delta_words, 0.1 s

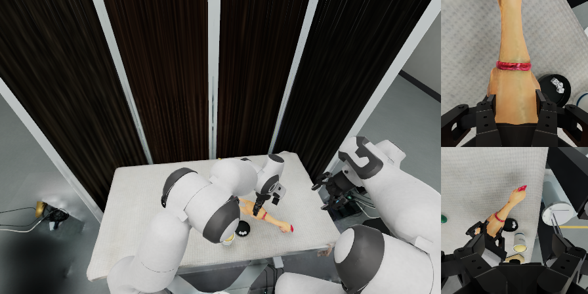R 427 763 473, -49 87 -6, 12 -1 -99, 85. L 217 977 535, -11 98 -19, -52 -22 -83, 44. Camera 1071, 2 71 71, 100 -3 0

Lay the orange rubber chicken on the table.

R right 0 open 1 L left 9 up 27 near 8 tipleft 1 close 19
